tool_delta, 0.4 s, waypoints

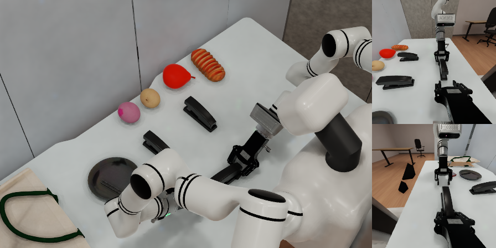R 138 1410 833, -57 65 -50, -66 0 75, 31. L 38 1385 744, 58 64 50, 66 0 -75, 47. Camera 1426, 0 82 58, 100 0 0

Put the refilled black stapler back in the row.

R509508489492500507469 L500500500500499500501
